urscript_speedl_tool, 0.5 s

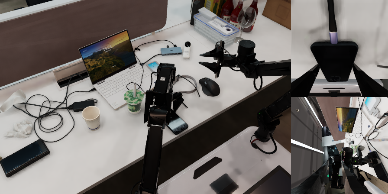R 247 692 878, -98 7 18, 3 98 -22, 34. L 105 913 746, 10 98 -15, 82 0 58, 81. Camera 929, 0 73 68, 100 0 0

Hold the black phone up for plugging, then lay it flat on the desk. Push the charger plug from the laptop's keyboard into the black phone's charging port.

speedl(in_tool([0.000, 0.000, 0.000, 0.00, 0.00, 0.00]), a=5) # right
rq_move(156) # right
speedl(in_tool([-0.001, -0.001, 0.002, -0.01, 0.01, 0.00]), a=5) # left
rq_move(0) # left
